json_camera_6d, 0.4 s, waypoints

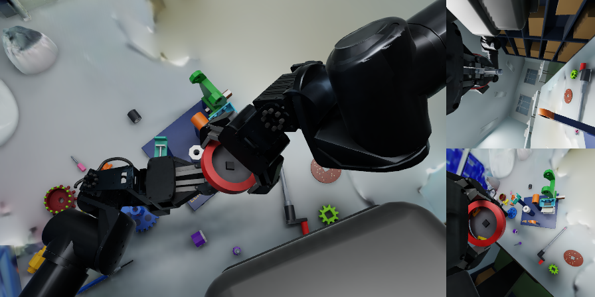R 8 30 589, -35 44 83, 72 69 -7, 96. L -6 48 626, 98 -13 -15, -5 -90 43, 11. Camera 907, 0 -25 -97
{"right": {"position": [0.008, 0.030, 0.589], "rotation": [0.602, -0.574, 0.555, 0.719, 0.692, -0.065], "gripper": 0.096}, "left": {"position": [-0.006, 0.048, 0.626], "rotation": [0.192, 0.409, 0.892, -0.053, -0.904, 0.425], "gripper": 0.011}}

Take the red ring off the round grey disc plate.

{"right": {"position": [0.011, 0.027, 0.583], "rotation": [0.605, -0.572, 0.554, 0.717, 0.694, -0.066], "gripper": 0.071}, "left": {"position": [-0.007, 0.048, 0.626], "rotation": [0.190, 0.412, 0.891, -0.046, -0.903, 0.427], "gripper": 0.000}}
